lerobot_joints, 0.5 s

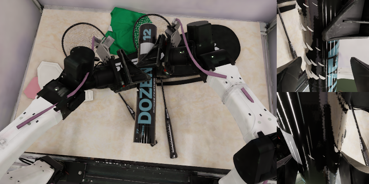R joints 21 115 96 -27 -54 47, 384 8 218, 7 90 -42, -1 -42 -91, 63. L joints -25 85 62 -5 32 -62, 330 23 244, 44 -80 -40, 1 -44 90, 86. Camera 149 3 776, 25 3 -97, 10 -99 -1
{"right_j1.pos": 21.5, "right_j2.pos": 114.6, "right_j3.pos": 95.5, "right_j4.pos": -26.9, "right_j5.pos": -54.1, "right_j6.pos": 46.9, "right_grip.pos": 73, "left_j1.pos": -25.5, "left_j2.pos": 85.0, "left_j3.pos": 62.2, "left_j4.pos": -4.8, "left_j5.pos": 32.3, "left_j6.pos": -61.9, "left_grip.pos": 99}

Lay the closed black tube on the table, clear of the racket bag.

{"right_j1.pos": 15.4, "right_j2.pos": 109.4, "right_j3.pos": 93.5, "right_j4.pos": -39.3, "right_j5.pos": -52.8, "right_j6.pos": 39.3, "right_grip.pos": 26, "left_j1.pos": -31.2, "left_j2.pos": 79.2, "left_j3.pos": 60.0, "left_j4.pos": -19.2, "left_j5.pos": 16.8, "left_j6.pos": -61.2, "left_grip.pos": 100}
